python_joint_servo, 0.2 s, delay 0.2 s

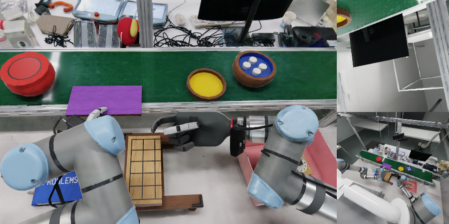R joints 40 -64 108 -197 -111 17, 457 -46 103, -14 81 57, 45 56 -70, 45, tips -35 101 204, -32 160 205, -24 122 123, -45 121 109, -64 116 91. L joints -28 -143 -97 93 82 -83, 584 132 13, 100 -3 0, 0 0 -100, 13, tips 40 115 192, 37 144 194, 26 121 120, 47 120 105, 66 113 87. Camera 194 -24 623, 52 -8 -85, -7 -100 5
right.servo_j([0.703, -1.115, 1.884, -3.442, -1.935, 0.300])
right.gripper.move(0.045)
right.move_thumb(-0.035, 0.101, 0.204)
right.move_index(-0.032, 0.160, 0.205)
right.move_middle(-0.024, 0.122, 0.123)
right.move_ring(-0.045, 0.121, 0.109)
right.move_little(-0.064, 0.116, 0.091)
left.servo_j([-0.483, -2.498, -1.688, 1.623, 1.427, -1.451])
left.gripper.move(0.013)
left.move_thumb(0.040, 0.115, 0.192)
left.move_index(0.037, 0.144, 0.194)
left.move_middle(0.026, 0.121, 0.120)
left.move_ring(0.047, 0.120, 0.105)
left.move_little(0.066, 0.113, 0.087)

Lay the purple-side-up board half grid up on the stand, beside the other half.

right.gripper.move(0.054)
right.move_thumb(-0.035, 0.102, 0.203)
left.servo_j([-0.533, -2.418, -1.902, 1.626, 1.473, -1.178])
left.gripper.move(0.000)
